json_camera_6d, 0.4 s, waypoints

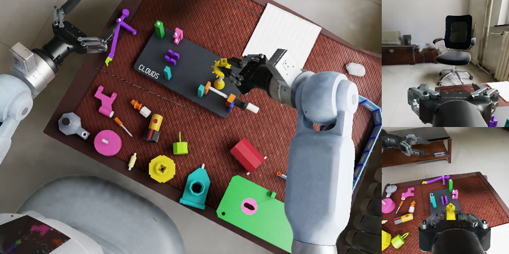R 74 -143 961, -56 -31 77, 63 -76 15, 20. L -204 -270 956, 58 -72 37, 80 60 -9, 103. Camera 1118, 0 -15 -99
{"right": {"position": [0.074, -0.143, 0.961], "rotation": [-0.535, -0.570, -0.623, 0.633, -0.759, 0.150], "gripper": 0.020}, "left": {"position": [-0.204, -0.270, 0.956], "rotation": [0.154, -0.350, -0.924, 0.797, 0.596, -0.093], "gripper": 0.103}}

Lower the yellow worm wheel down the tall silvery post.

{"right": {"position": [0.076, -0.142, 0.969], "rotation": [-0.531, -0.573, -0.624, 0.637, -0.756, 0.152], "gripper": 0.000}, "left": {"position": [-0.204, -0.270, 0.956], "rotation": [0.154, -0.350, -0.924, 0.797, 0.596, -0.093], "gripper": 0.103}}
